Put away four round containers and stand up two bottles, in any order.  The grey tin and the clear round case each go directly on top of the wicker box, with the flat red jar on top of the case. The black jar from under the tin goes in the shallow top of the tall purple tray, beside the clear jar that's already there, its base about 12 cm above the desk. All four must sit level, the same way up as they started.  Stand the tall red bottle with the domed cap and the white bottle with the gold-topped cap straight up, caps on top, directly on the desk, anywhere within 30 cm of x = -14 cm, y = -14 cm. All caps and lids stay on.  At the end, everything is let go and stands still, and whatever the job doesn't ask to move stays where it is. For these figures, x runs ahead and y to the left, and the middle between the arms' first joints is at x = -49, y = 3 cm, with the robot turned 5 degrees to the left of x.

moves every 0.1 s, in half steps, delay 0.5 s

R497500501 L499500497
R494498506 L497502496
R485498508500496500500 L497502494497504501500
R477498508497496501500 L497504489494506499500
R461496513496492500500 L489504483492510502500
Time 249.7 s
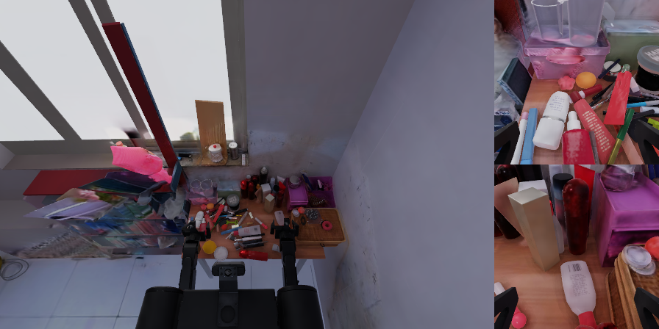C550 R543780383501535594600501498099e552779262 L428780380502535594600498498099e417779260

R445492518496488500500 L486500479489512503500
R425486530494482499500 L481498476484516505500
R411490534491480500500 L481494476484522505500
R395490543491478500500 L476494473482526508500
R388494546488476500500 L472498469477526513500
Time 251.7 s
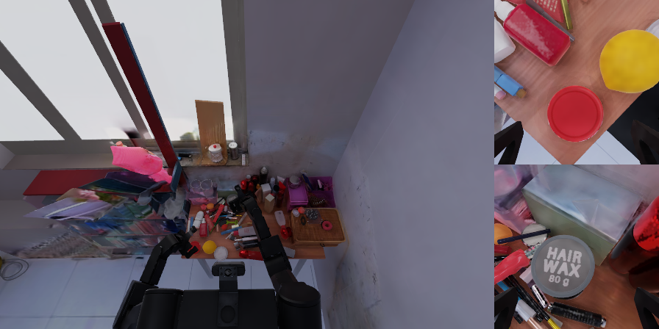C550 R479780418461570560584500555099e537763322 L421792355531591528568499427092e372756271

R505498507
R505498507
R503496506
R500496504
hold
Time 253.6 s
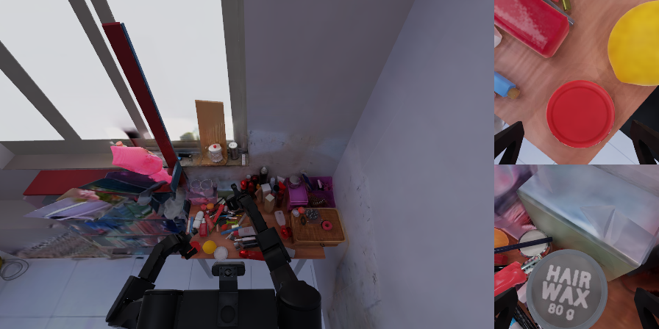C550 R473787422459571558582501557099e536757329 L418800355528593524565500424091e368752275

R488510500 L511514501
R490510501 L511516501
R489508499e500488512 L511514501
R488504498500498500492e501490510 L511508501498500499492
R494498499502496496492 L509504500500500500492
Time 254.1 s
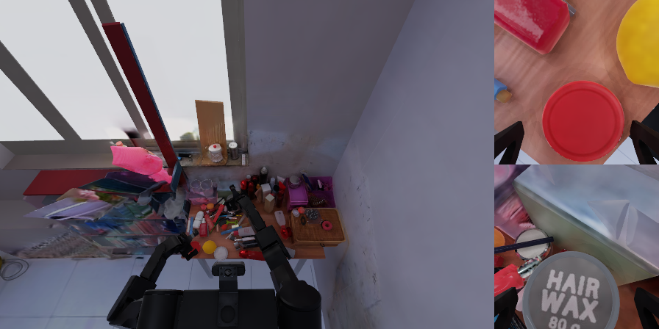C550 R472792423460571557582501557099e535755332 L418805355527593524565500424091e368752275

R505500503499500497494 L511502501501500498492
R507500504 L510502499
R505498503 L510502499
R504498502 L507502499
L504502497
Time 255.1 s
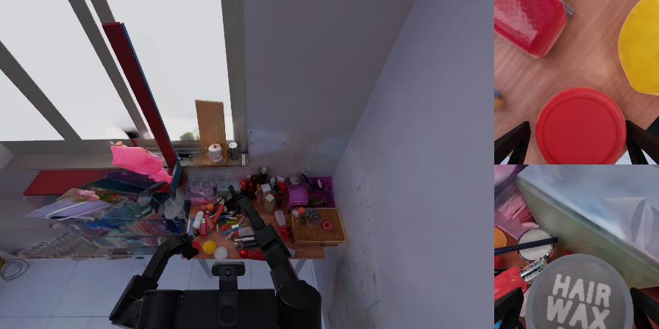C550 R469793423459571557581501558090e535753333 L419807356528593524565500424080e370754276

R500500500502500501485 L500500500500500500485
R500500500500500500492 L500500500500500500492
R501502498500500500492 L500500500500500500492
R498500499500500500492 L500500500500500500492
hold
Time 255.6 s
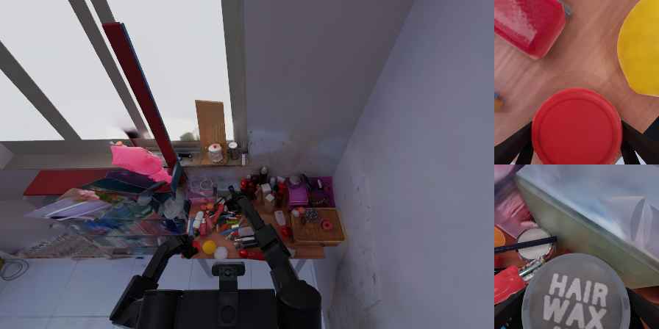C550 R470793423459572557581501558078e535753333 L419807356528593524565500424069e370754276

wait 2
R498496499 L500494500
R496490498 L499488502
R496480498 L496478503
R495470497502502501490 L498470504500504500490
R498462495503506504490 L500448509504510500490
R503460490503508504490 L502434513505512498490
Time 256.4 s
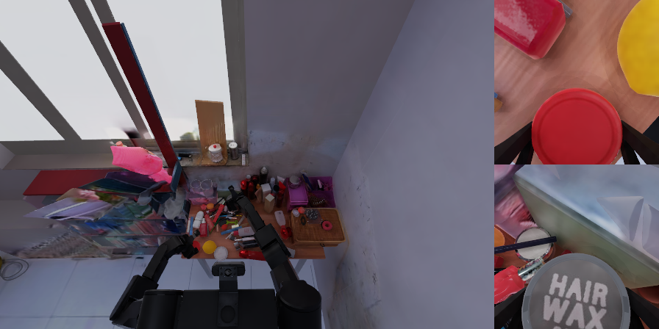C550 R470793423459572557581501558078e535753333 L419807356528593524565500424069e370754276

R518462480503512504490e523516483 L506420510506516501490
R531472469503514504490e532524474 L511416506505520503490
R550478454502516501490 L531414501506526501490e467452544
R556480444502520501490 L541418495506530501490e467444553
R568478437505522503490 L553432486504534505490
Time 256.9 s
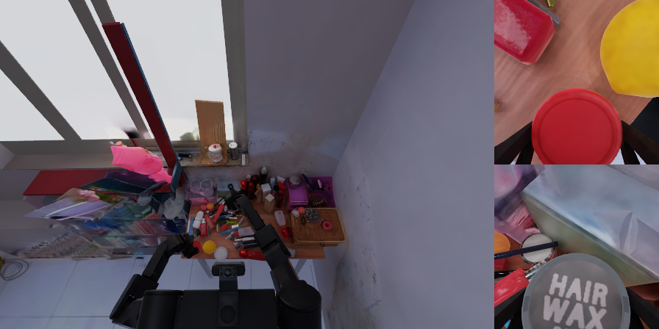C550 R470787423461572558583500556078e536754332 L421802355530593520562497422069e369753278

R586478435504526505490 L566442484505532503490
R606478435504530505490 L582464479503534499490e506480560
R609478434504532505490 L595480477502536496490e514484567
R611478435503532504490 L587506474502536501490
R610480437504530502490 L584524475501532498490
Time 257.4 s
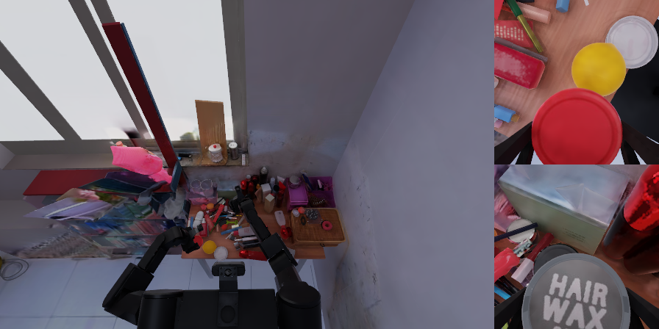C550 R484782413475572564592499538078e545762322 L428783354532594514544499410069e364744288

R614480441505530503490 L574546477499530497490e533508548
R617484441504530502490 L555556487500526500490e524496547
R618486442502530501490 L524564497499522506490
R618486442502530501490 L516566500496516503490
R622486443504532500490e537504429 L513560500495512502490
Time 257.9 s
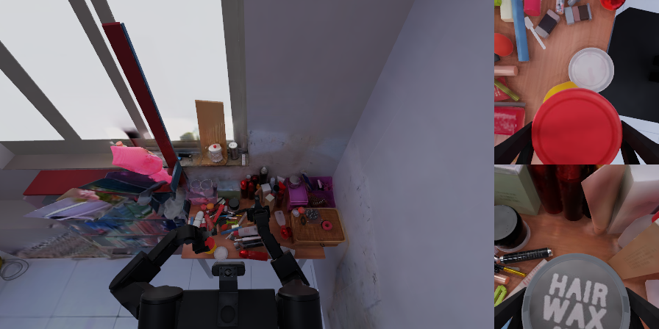C550 R510780398492572569599499512078e556770305 L447780349535593507519500402069e367743300

R620490443502532501490e534502430 L504552502496510503490
R621494445501534503490 L493544505
R625490450503534499490 L492536502
R622492455501532498490 L496526500
R616496458500530500490 L496522495
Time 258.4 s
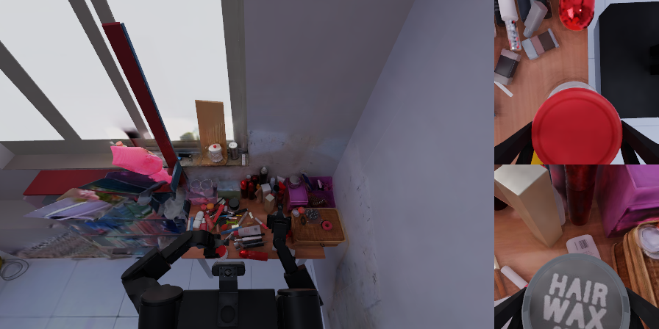C550 R543777383514571569598499482078e569772287 L459795346537593498495500400069e375746307

R601500466502528501490 L497516496
R590508469499528502490 L497512496
R567520477496522503490 L496508498
R554528484497518501490 L497506496
R533534486497512501490 L497506496
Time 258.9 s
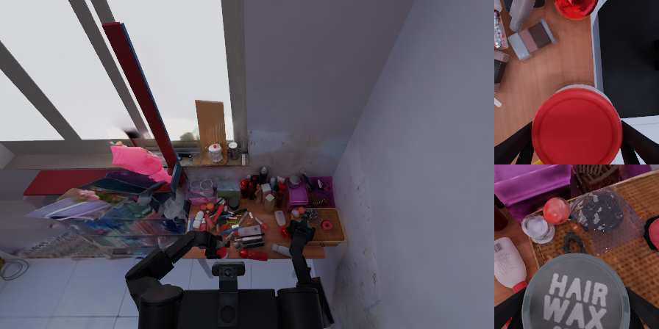C550 R573776371533571562589499454078e576770275 L458801347536593498493501400069e377748308

R518540487496510503490 L497506496
R505540491497506505490 L496506498
R499540493496504507490 L498504499
R493538492496504507490
R490534492497502505490
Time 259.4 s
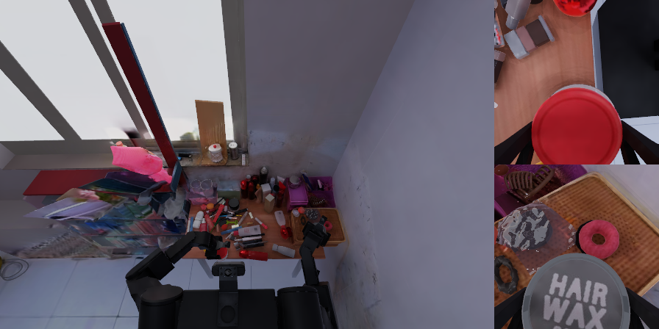C550 R588777368544569557580499440078e579769271 L458802347536593498493500400069e377748308

R490526492499502506490
R490524492498500508490
R491518495499500506490
R492516493
R492516493
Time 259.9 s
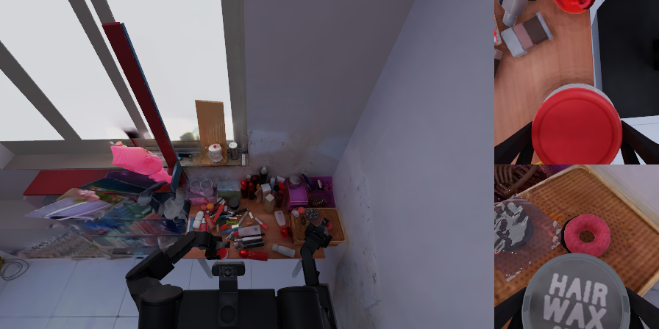C550 R591782367547569555578498437078e578770269 L458803347536593497493500400069e377748308

R492516493497502505490
R494512494
R496504498
hold
hold
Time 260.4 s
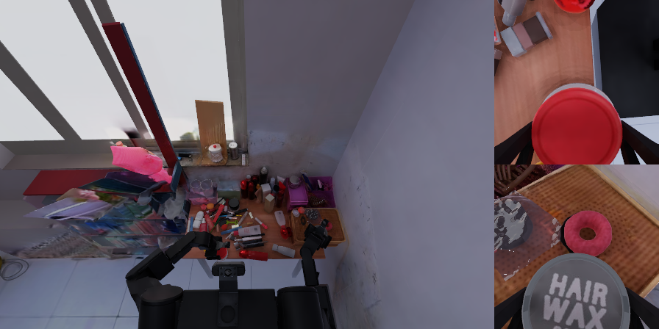C550 R591784367546569555578499437078e577770269 L458803347536593497493500400069e377748308

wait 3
R500500500500500500523 L500500500500502500518
R500500500500500500523 L500500500500500500518
R500500500500500500517 L499500502500500500514
hold
hold
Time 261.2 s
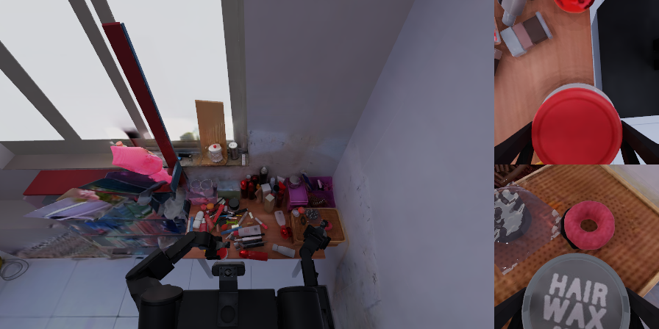C550 R590785366545571554577499437078e576771268 L458803347536593497493500400069e377748308

hold
hold
R498494499 L500494500
R498490499 L500488500
R498478499 L501478498501498498500
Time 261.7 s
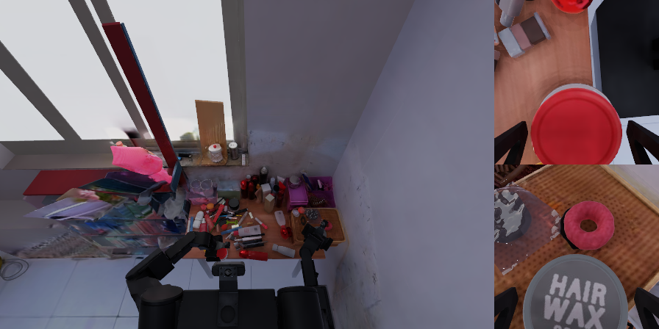C550 R590785366545571554577499437099e576771268 L458803347536593497493499400085e377748308

R496464498501496498500 L500466500
R493452501503492495500 L502452501503496495500
R492446502504490493500 L494446506505494496500
R477448508504486493500 L476442510505488496500
R461452513503480495500 L471440511504484493500
R433462523502472496500 L454444514505478491500
R423468529503468495500 L443452512505474491500
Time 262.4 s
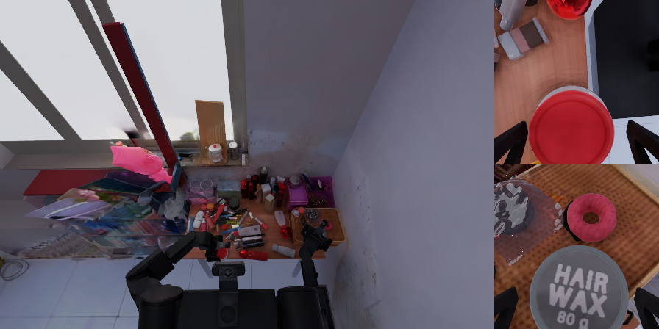C550 R588784365542573553578501437099e576771268 L459801346537593496494497400085e377748308

R402472542503464495500 L422460510503470490500
R387476548504464497500 L412462511504468489500
R374484556502462501500 L395466518506464489500
R365492559501462503500 L389468519506462489500
R370498563500462500500 L397474514504464493500
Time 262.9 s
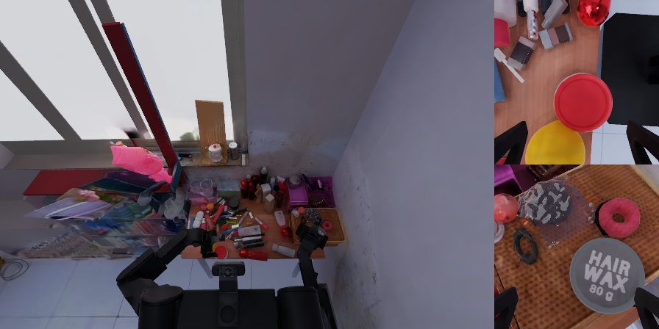C550 R578777366534574558587500450099e577770270 L453789349542591503510499401085e369743303

R374508564498462499500 L406480515506468494500
R376512564498464499500 L428484511506474494500
R378512565496464498500 L439490508502478496500
R377514567496462498500 L460494506501486498500
R380514569498462499500 L472496505502492501500
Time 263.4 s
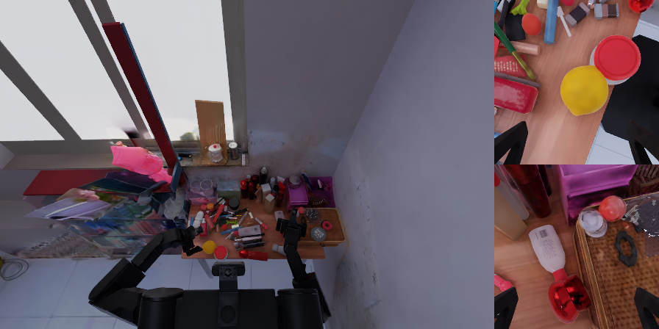C550 R549774377514574566598500480099e572771283 L430782354548585521541499409085e356732288

R385520569496462498500 L486496501
R387524570496462495500 L488498500
R394526574497464494494 L490496501
R395530575496466495494 L490496501
R410534569496470495492 L490496501
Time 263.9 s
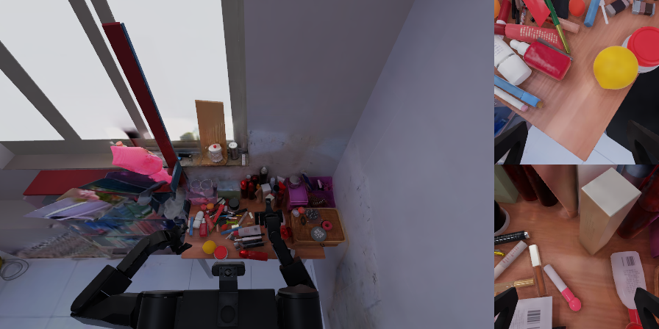C550 R518777393490574566599501514099e562770301 L416779356547582532557500418085e350724279

R423534563495472493500 L490496501
R446530548495478493500 L493496501
R460524540497484494500
R477518526497492496500
R486514517497496496500
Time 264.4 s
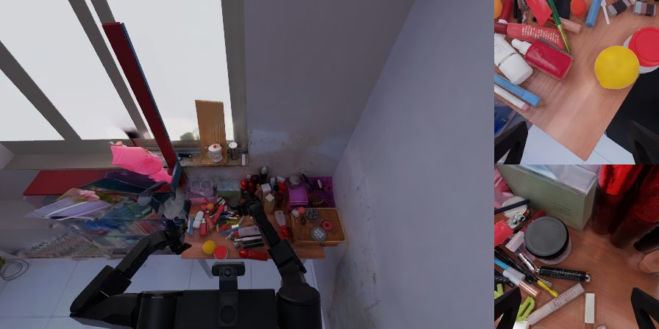C550 R489782410468575558589501546092e551762320 L416779356547582533557500418085e350724279

R493504508
R499498506
R497494505
R497494505
R497492505
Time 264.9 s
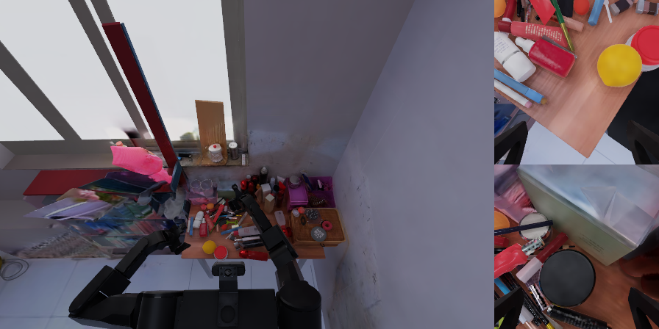C550 R476787419461576551580501559089e543754332 L415779357546582533558500418085e350723278

R497492505
R498492504
hold
hold
hold
hold
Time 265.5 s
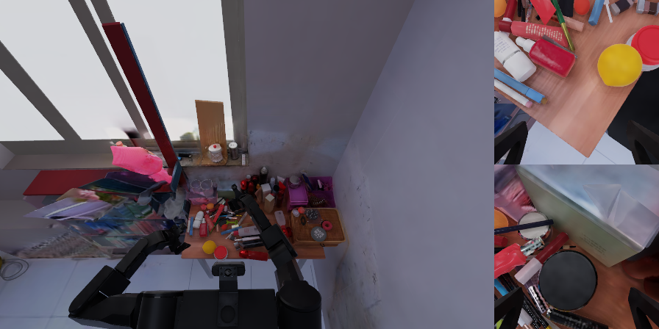C550 R476788420461577551580501560089e543753333 L415779357546582533558500418085e350723278

R496508500500494500500
R489516499500488500500
R492534502499490497500
R493540505499494497500
R492542502496496498500
R495526502
R500520504
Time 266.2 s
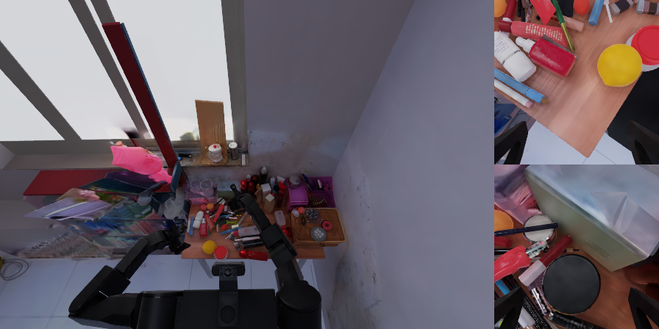C550 R474788420459576550577501563089e542752334 L415779357546582533558500418085e350723278

R501516507
R500520504
R501520503
R501514503
R500512504e499488511
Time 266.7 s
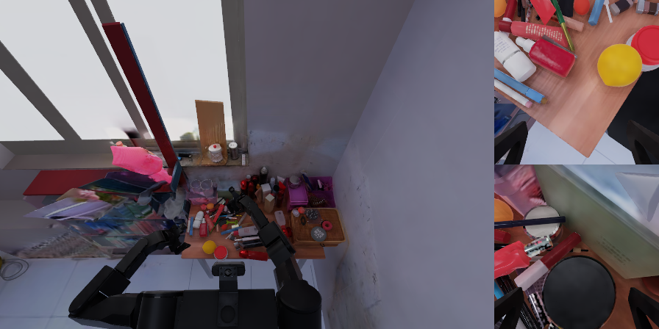C550 R472795420456576547574502567089e540750336 L415779357546582533558500418085e350723278

R499512506e498486512
R504514505
R510512503499500497492
R504508500499500497492
R504502502501500498494
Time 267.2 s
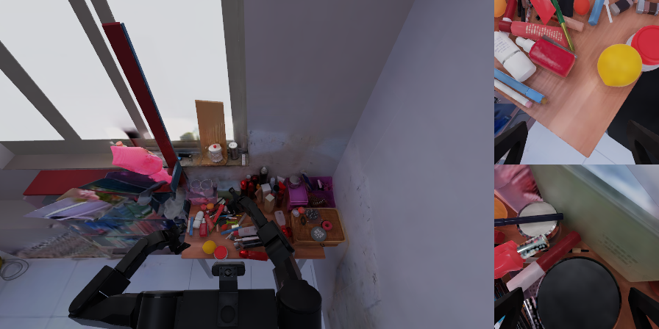C550 R471799421456577547574502567089e539749337 L415779357546582533558500418085e350723278

hold
hold
hold
hold
hold
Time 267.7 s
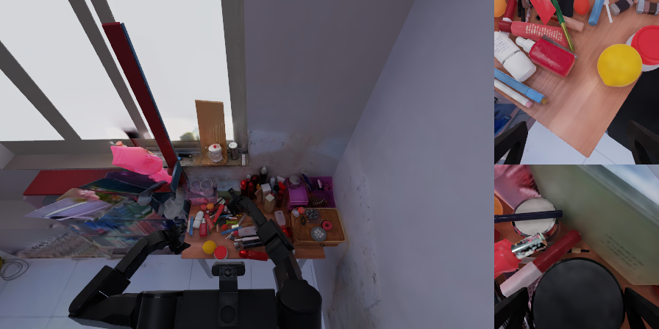C550 R471801421456577546574501568080e538748338 L415779357546582533558500418085e350723278

R502500501500500500492
R502500501500500500492
R502500501500502500485
R502500501500502500485
R500500500500500500485
R498500499500500500492
R500500500500500500492
R498500499500500500492
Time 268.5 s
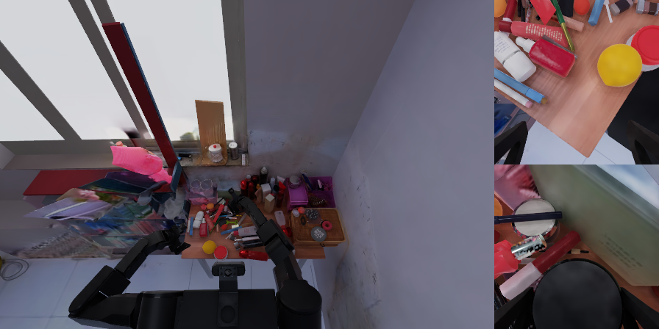C550 R471800421456577547574501568068e538748338 L415779357546582533558500418085e350723278

hold
hold
hold
R498496499
R501490498
